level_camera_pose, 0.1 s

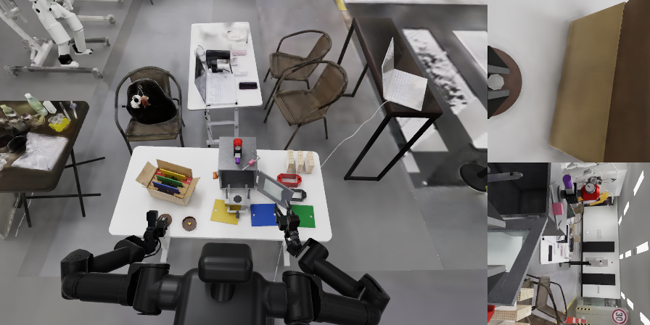R 205 1152 533, -17 11 98, 98 0 18, 39. L -399 1350 525, 5 64 76, 100 0 -6, 17. Camera 1380, 2 83 56, 100 -2 0
R551788383483511598598500518039 L400837381505564576600500494017

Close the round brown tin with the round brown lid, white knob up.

R551788383483511598598500518040 L400836381505564577600500494006
